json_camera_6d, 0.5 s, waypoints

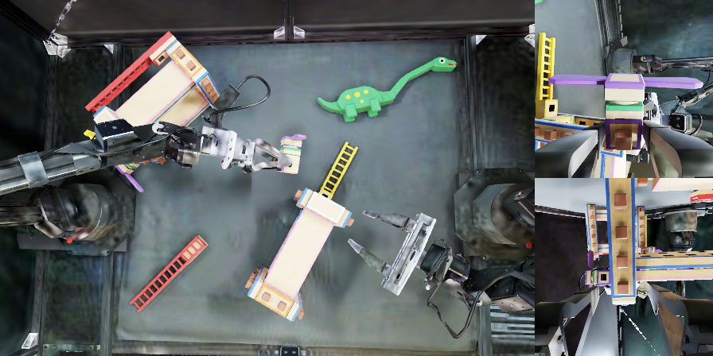R 175 94 670, -87 -46 19, -48 87 -9, 53. L 28 -28 660, 96 14 23, 23 -1 -97, 30. Camera 862, -6 -10 -99
{"right": {"position": [0.175, 0.094, 0.670], "rotation": [0.124, 0.174, 0.977, -0.484, 0.870, -0.094], "gripper": 0.053}, "left": {"position": [0.028, -0.028, 0.660], "rotation": [0.135, -0.990, 0.044, 0.232, -0.012, -0.973], "gripper": 0.030}}

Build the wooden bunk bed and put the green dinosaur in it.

{"right": {"position": [0.149, 0.079, 0.677], "rotation": [0.126, 0.156, 0.980, -0.488, 0.870, -0.076], "gripper": 0.054}, "left": {"position": [0.010, 0.011, 0.665], "rotation": [0.279, -0.959, 0.050, 0.179, 0.001, -0.984], "gripper": 0.000}}
